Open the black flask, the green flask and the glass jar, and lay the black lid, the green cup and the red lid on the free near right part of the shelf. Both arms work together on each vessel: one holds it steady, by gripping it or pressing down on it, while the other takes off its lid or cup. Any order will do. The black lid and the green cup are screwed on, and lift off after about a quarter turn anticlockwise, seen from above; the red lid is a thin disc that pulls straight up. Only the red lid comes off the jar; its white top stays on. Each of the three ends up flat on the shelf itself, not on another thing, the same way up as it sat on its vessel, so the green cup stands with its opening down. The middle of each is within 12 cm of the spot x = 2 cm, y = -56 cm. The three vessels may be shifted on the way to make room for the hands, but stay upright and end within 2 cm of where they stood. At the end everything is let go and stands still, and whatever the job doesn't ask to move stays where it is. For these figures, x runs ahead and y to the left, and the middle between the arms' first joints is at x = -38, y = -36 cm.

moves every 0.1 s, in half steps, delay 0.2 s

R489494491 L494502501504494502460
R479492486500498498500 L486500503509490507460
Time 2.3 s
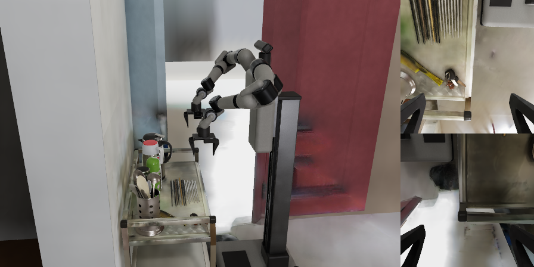C520 R494672749499600501401499490089e543585808 L504674655500600498599500513089e563587608

R461480472500494498500 L478504504515482510466
R447474467500494500500 L476508504519476512487
R459478470500494502500e468488475 L483508506515484508500e500494500
R461480468500492502500e469486473 L487510505515484508500e502490502
R455476465500492500500 L468500503517478514500
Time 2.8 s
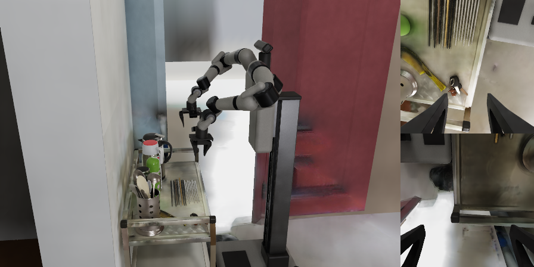C520 R487669744500600500401500487089e537586805 L499675655493600507596505527041e564589607

R463480470 L467494505513484513500
R463480470500494500500 L482510502515482508500
R455480467502494500500 L477510506521476510500
R444476458502492500500 L466508503523472514500e502502498
R447474450500490502500 L468508503523472514500e502500500
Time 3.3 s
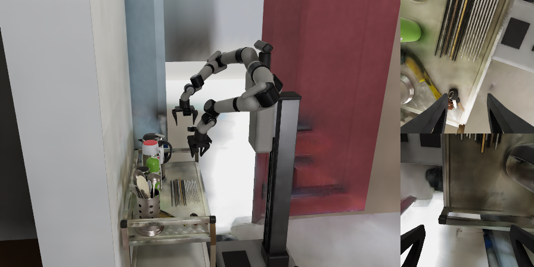C520 R479665738501600500401501483089e531585800 L495676657484597518591507540041e565588607

R450482453500492500500 L467506505523472514500
R454488455500492500500 L461500506522472516500
R454490455500492500500 L468508503523472514500
R458492456502492500500 L470512503523472514500
R460494456502494500500 L467508505522474516500
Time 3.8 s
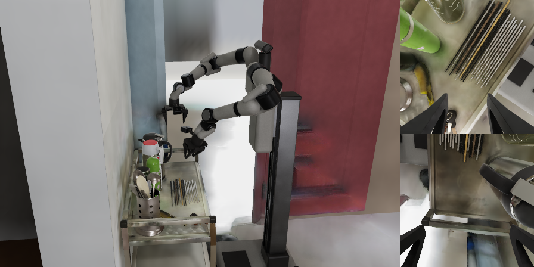C520 R465660727501600499403501477089e521587790 L485678658464588531576508565041e566591606

R462496454500494500500 L469508507520476518500
R464498456500494500500 L473510509522478518500
R468502459502494500500 L473510513522480520500
R472506461502494500500 L473512513522480522500
R474504459500494500500e483496454 L474512519522482524500
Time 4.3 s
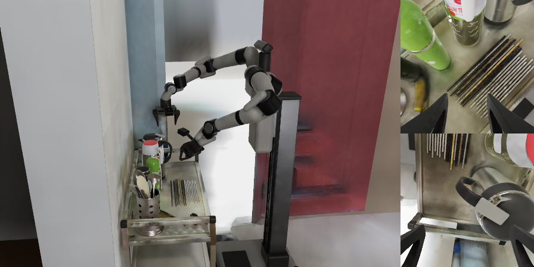C520 R455659717501600499404501473089e514590779 L478680659445575537560505580041e566597606

R474504463e484494454 L478512524521486526500
R473502465502494502500 L479512526519488530500
R478506464502494502500 L479514526517488532500
R477506466 L483516528517490532500
R481506472500496500500 L483514528517490530500
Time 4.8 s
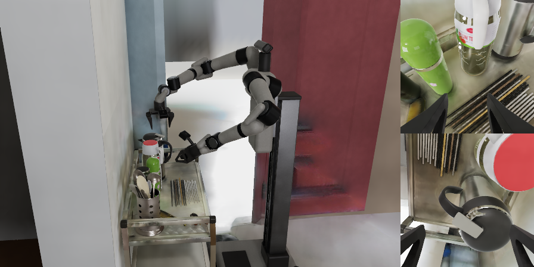C520 R448659709501600499405501470089e510590770 L473682663426555540549502587041e566607606

R482506474 L483510528517490528500
R484510476502496500500e494496463 L485508527515492528500
R486510477e494492461 L487508525514494525500
R486504477502496500500 L488508521512494521500
R486500477 L488504519512494521500e521572532
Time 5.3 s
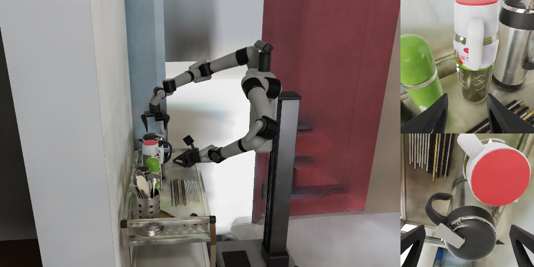C520 R443661702501600499405501468089e508592761 L469686670412526539541502591041e567625611

R491502487 L491500511509494513500e524554522
R493502489 L501508514509496509500
R493504491502498500500 L500506518507498511500
R493502493 L493500513507498511500
R495502493 L491498507505498509500e522540524
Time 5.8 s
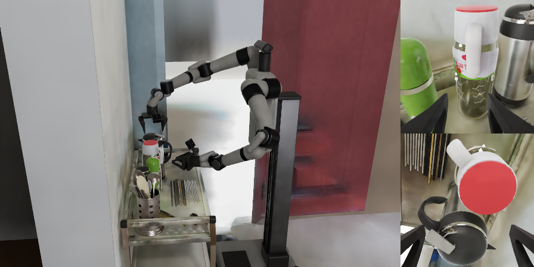C520 R440661698500600499406500466089e507592755 L467688673408512537537501593041e570638617

R495504493502498500500e500490482 L491496507505498511500e527546529
R497504494e502488484 L503504512505498507500
R495500491 L504508517506498505500
R493498489 L497498508505498509500
R495502493 L495496506503498506500e516526520
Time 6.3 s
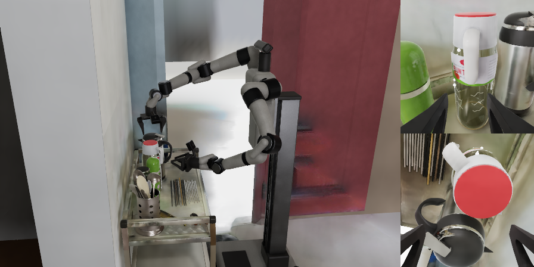C520 R439662696502600500406501466089e507591752 L466689675407504535535501593041e574646622

R496502498 L498496502e517518514
R496500502
R496500502 L499496506
R496500502 L500498504
R496500502 L498496502
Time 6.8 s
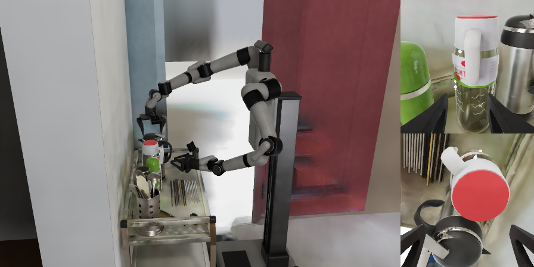C520 R439662695502600500406501465089e507591751 L465689674406501534534501594041e576649624

L498496502
hold
hold
hold
hold
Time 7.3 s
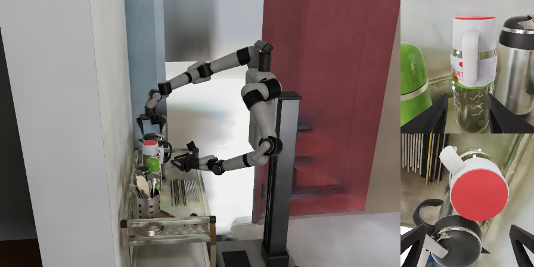C520 R438662695501600500406501465089e507591750 L465689675406501534534500594041e575649625

R500502500 L490498501500508500500
R498504496 L480494504500514500500
R499508494 L468490499500516500500
R499512492 L458484494500518502500e480498502
R499512490 L460486496500516500500e480502504
R499514490 L466492501502514500500
R499514490 L471494507502510500500
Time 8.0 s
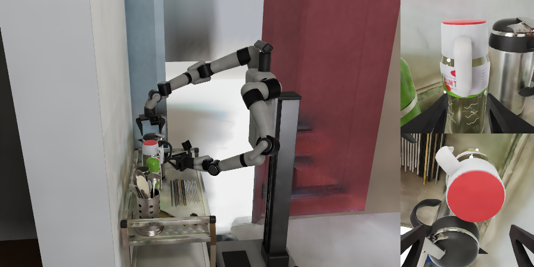C520 R438663694500600501406500465089e507591749 L460687677412501548548501588041e572649625

R499512490 L471494505502506500500
R499514490498498500500 L472490503
R499512490 L474494501
R499514490e502500484 L478496504
R499512490e502498480 L481498504
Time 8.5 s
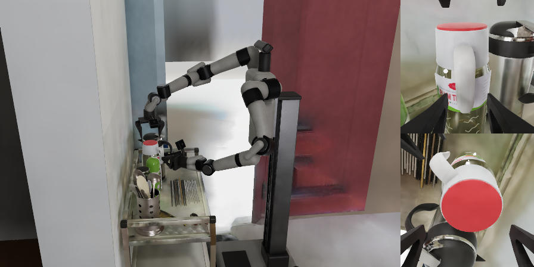C520 R437666692500600500407500464089e507593746 L454686680416501554554500584041e568650627

R501510488 L484498502
R501508486 L486500501
R501508490 L490500499
R501508494 L492498499
R500510496 L492498497
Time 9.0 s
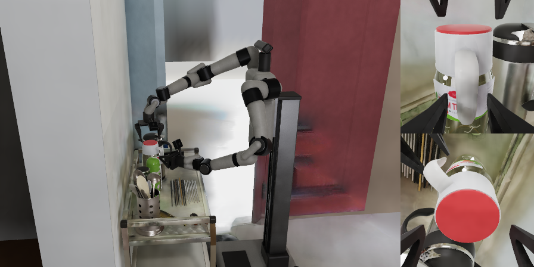C520 R436668690500600500407500464089e507594743 L451686681416500554554499584041e566651629

R500508498 L492498497
R500508498 L494500495498498500492
R500510498 L496500496498498500492
R502510498 L496500496498500500485
R502508498 L497500494500500500485
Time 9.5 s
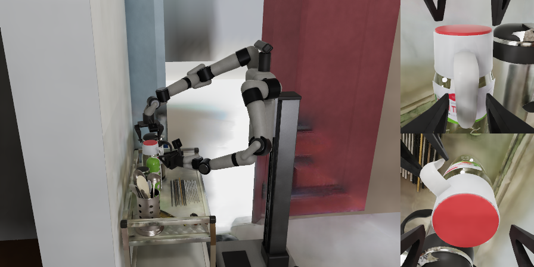C520 R436670689500600500407500464089e507595741 L450686682416501554554499584036e565651630

L498500496500500500485
L500500496500498500487
L498500498500498500488
L500498500500500500492
R502502500 L500500498500500500492
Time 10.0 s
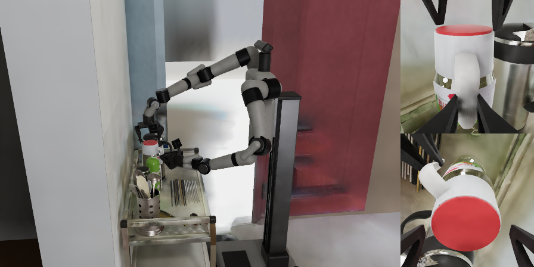C520 R436671689500600500407500464089e507595741 L450686682416501554554499584018e565651630

R500504500 L500500500500500500492
R500504500
R500504500
hold
hold
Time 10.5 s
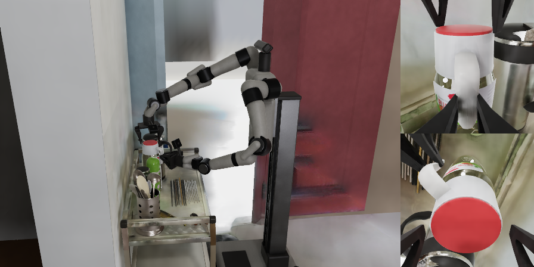C520 R436672689500600500407500464089e507595741 L450686682416501554554499584018e565651630

R500500500498500500494
R500500500498500500494
R500500502500500500488
R500500502500500500488
R502500500500500500488
R500500500500500500489
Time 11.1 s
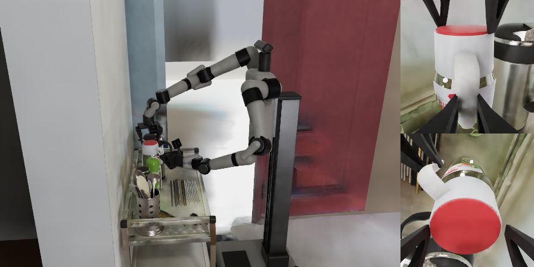C520 R436672689500600499407500464079e507596741 L450686682416501554554499584018e565651630

R500500500500500500490
R500500500500500500494
R500500500500500500494
R500498500500500500494
R500496500500500500504
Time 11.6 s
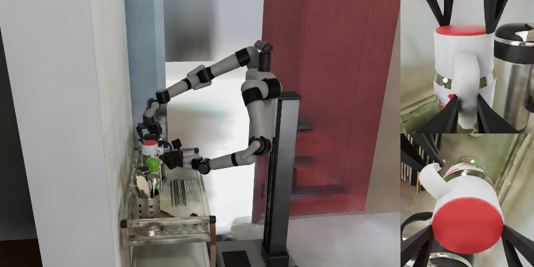C520 R436672689500600499407500464071e507596741 L450686681415501553553499585018e565651630

R500490500
R500486500
R502476500
R500462498
R500460496
R498464496
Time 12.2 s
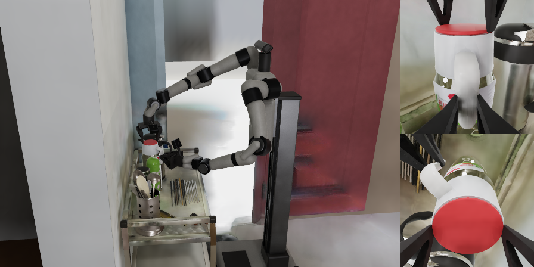C520 R436671689500600499407500463071e507595742 L450686682416501554554499584018e565651630

R502486502
R501498508
R501500508
R504500504
R504500504
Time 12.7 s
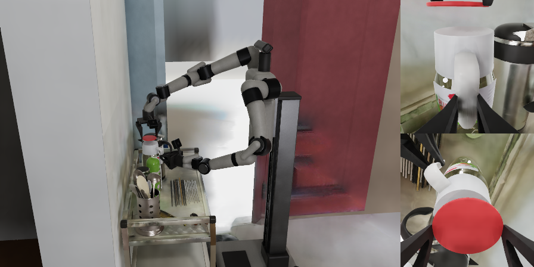C520 R436665688499600499407498462071e507592742 L450686682416501554554499584018e565651630

R504500504
hold
hold
hold
hold
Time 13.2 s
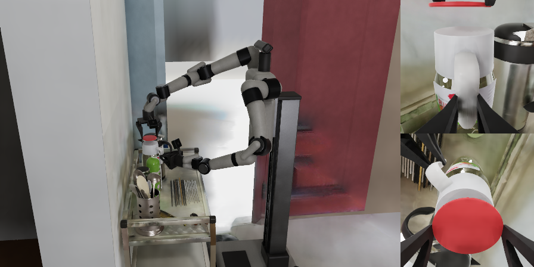C520 R436665689500600499407499463071e507592743 L450686682416501554554499584018e565651630

R510500523500498500500 L500498500500500500520
R520500544500494500500 L500500498500500500520
R519504570502494502500 L500500498500500500515
R514502580502494504500 L502500500
R518498580502492502500 L504500498
R511498553500494502500 L504500498
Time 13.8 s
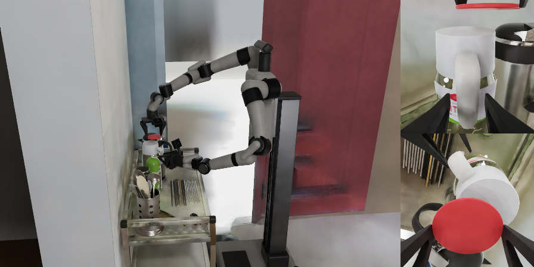C520 R442666696502600498409501459071e507591753 L450686682416501554554499584036e565651629

R511498551500494504500 L513500493
R520500556500490504500 L519498488
R527500567500488502500 L526502482
R511498555 L519504488
R511500553500494502500 L520502486502498500500
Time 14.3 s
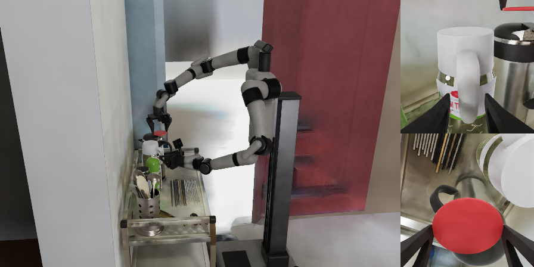C520 R447666709501600499411501454071e510587768 L451686680416501554554500584036e566650628

R521502552500490502500 L522502480502496500500
R530504563500488502500 L529508475500494500500
R511502549 L520508482
R509508547500496502500 L512510483500490500540
R517518548498490502500 L508514477502486500540
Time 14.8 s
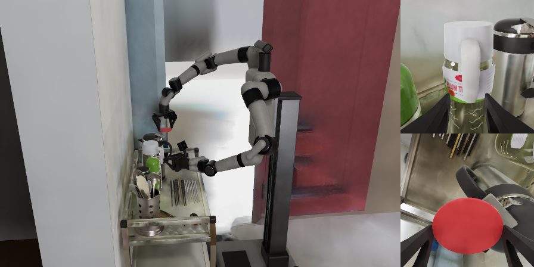C520 R453667724501600500415501448071e516583780 L457687676415502552552500585036e570649625

R525522555500490502500 L512518477502486500528
R516534564502496502500 L510522479500484500508
R515542554500494502500 L504524478498482498500
R516546544498492500500 L500524480500484498500
R516556540 L500524484500484498500
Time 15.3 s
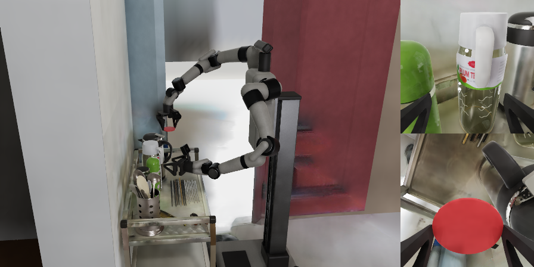C520 R457671738500600500417500444071e522582788 L459691670409502541541500591076e573650626

R509562535 L500526482500482500500
R507562531 L501522486500486500500e517528528
R507568527 L501520486500486498500e521528530
R502570520 L503526488500484496500
R503564514 L503520494500488498500
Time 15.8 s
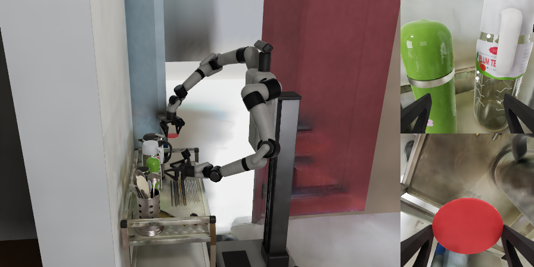C520 R460685746501600499418500442071e523587791 L459696665404503528528500596076e575655630

R506568503 L501520492500488498500
R502572496 L500522484500486498500e517526536
R502562496 L501518488500490498500e520528538
R505564494 L506522497502492498500
R501568492 L504520498500490498500
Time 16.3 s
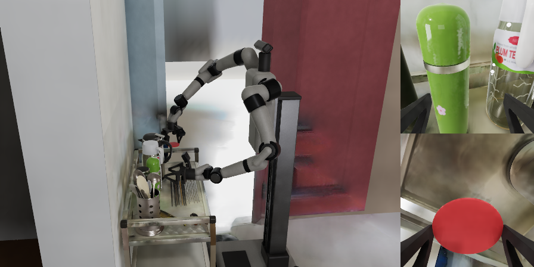C520 R461701752501600500418501443071e522596790 L458700661401504516516500599076e578659636

R497552492e495544489 L499514494500490500500
R503560488e495548487 L499512490500492500500e514520538
R501568492 L501514488500490500500e518524544
R503554490 L506516501502494496500
R505556486 L503514506502496496500
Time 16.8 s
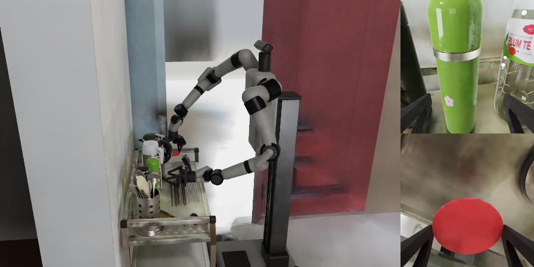C520 R461714752501600501418501443071e520605788 L458703659401504509509501600076e580663642

R497564488 L500512496500494498500e509514533
R493544489 L500508496e510516539
R507548487 L504514500500494498500
R501554488 L502512500500494498500
R499552488 L498506498
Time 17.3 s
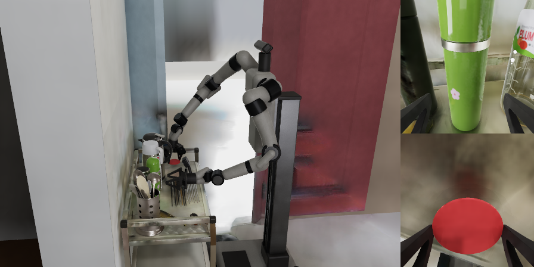C520 R461728753501600501418501443071e519616782 L459706657400505503503500600076e582667650

R505544486 L500506496e507508527
R502524484 L500504496e509510531
R499510486 L504506504
R497500490498496502515 L501502508
R495496493500496504515 L500500504
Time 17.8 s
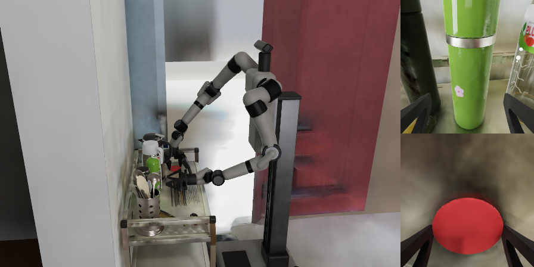C520 R462738752502600501418502443071e518623777 L458707656400506500500501600076e583668654

R497480494500496502510 Le506506521
R495464493 Le506506525
R494446497500502502500
R499440506
R510444503500504502500
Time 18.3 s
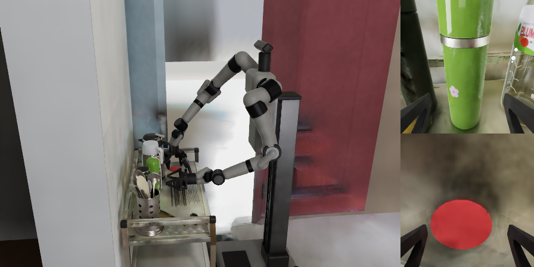C520 R462735749501600499419500441085e518621778 L458707657400506501501500600076e584669657

R512448497500506502500
R519454496502508500500
R521456492502508500500 Le504504519
R519460490500508500500 Le502504518
R519462492500508500500
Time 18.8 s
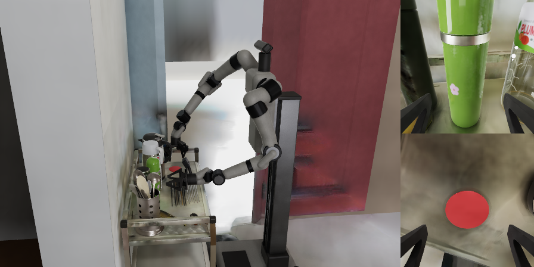C520 R465722748501600499416500445085e520611786 L459708657400506501501500600076e584669658

R519466494502508502500
R519466492502506500500
R517470492500506500500
R513470493500506502500
R512474497502506502500
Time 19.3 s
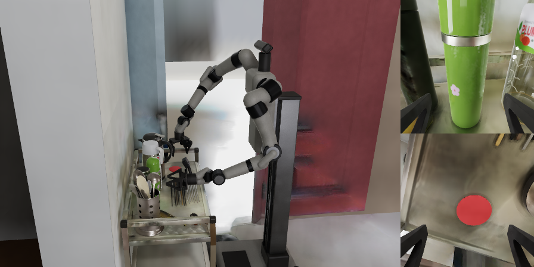C520 R471712744501600499412500452085e522603790 L459708657400506501501500600076e584669660

R513476495500506500500
R511476493
R511480495500504500500
R506488499 Le501502512
R506490499 Le501502512
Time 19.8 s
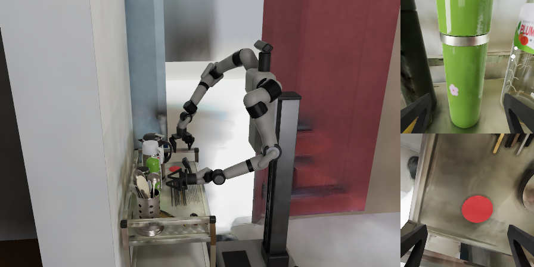C520 R474705742500600499410500456085e523599792 L459708657400506501501500600076e584670660

R508490499502502500500
R506492499
R504492498e505502507
R506492501500502500500e505502509
R502494500
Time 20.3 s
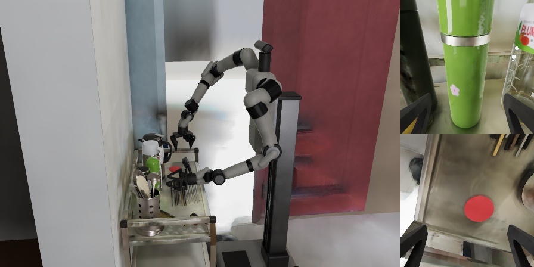C520 R476703741501600499409500457085e524597792 L459708657400506501501500600076e585670661

R502496498
R504492496500502502500
R504494496
hold
R496500504
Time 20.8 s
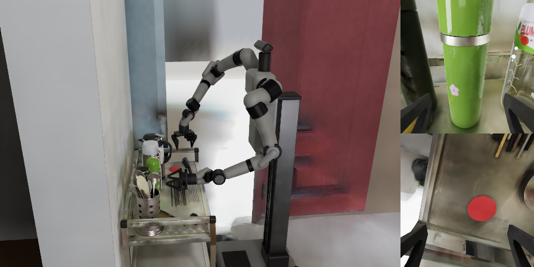C520 R477701741501600499409501459085e525597794 L459708657400506501501500600076e585670661

R496500502
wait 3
R501484486500508500495 L488500499
R503468472500514500495 L476500498
R509452453500518500500 L456502496
R508444444500520500500 L442496492
R507456452498512500500 L452490495
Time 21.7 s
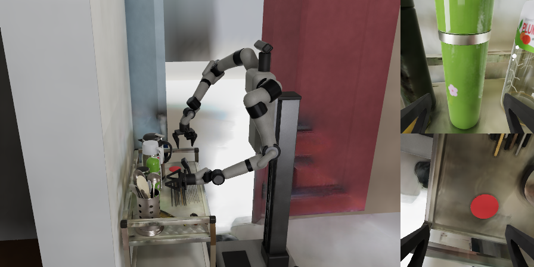C520 R478698739501600501406501467080e525596793 L457709658400507501501499600076e582670662

R507458454498514500500 L460488498
R509454455500520498500 L462494498
R509464455498512498500 L472496497
R503460448496510500500 L470486499
R505456452500518498500 L468488499
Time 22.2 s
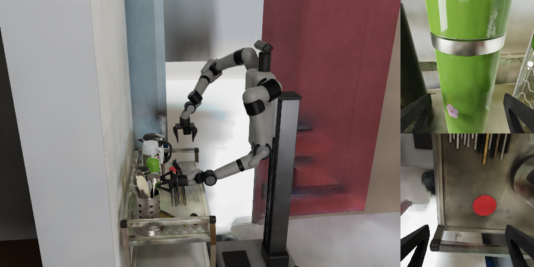C520 R479686729500600501401500483080e522594790 L447710657400508501501500600076e572669663

R504468460498510500500 L476492500
R503466452496506500500 L482488498
R503460452498512498500 L488492499
R498454440498514498500 L492496499500500502460
R492454435498512500500 L494492499500500504460
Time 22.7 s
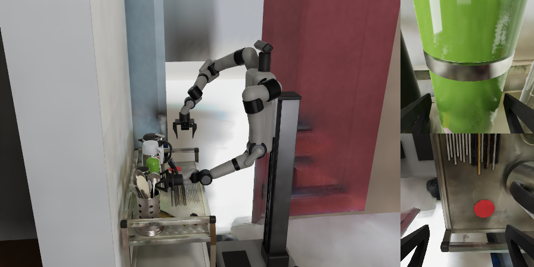C520 R479678722500600500400500494080e518594786 L442709657400507501501500600076e567668663

R494466441500514498500 L496492498500500504460
R494472441500514498500 L496490500500500504460
R492476437498510498500 L496484498500500502460
R494480437498510498500 L496476498
R494484441498510498500 L510466499
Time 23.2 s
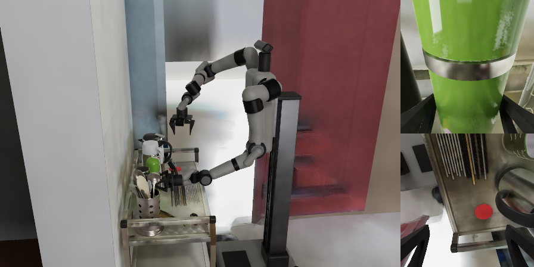C520 R476668708499600501400499509080e512596773 L442709657400507501501499600065e567668663

R494488441498510498500e484498442 L522456498
R494492443498508496500e488492442 L536464500
R487490446500508500500 L544476498
R489490447498508502500 L546484501
R493496449498508502500 L544486504
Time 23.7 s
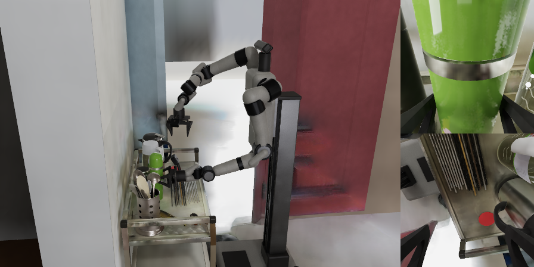C520 R473665696501600501402501518080e508596760 L447703656400507501501500600065e575669662

R493498453500506500500 L539486512502502504490
R492498455500506500500 L536488518502504504490
R496498455498506500500 L530488523
R496500459498506500500 L525486527502504504490
R496500463 L517484528500506504490
